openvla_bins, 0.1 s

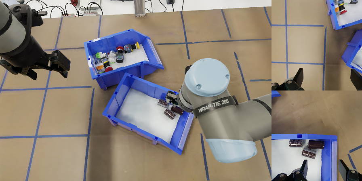R 174 61 620, 12 28 95, 91 34 -22, 62. L -245 -42 504, 5 37 93, 100 -6 -3, 88. Camera 766, -5 -41 -91

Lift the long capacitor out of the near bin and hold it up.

127 131 133 130 128 128 182 128 128 128 128 128 128 255
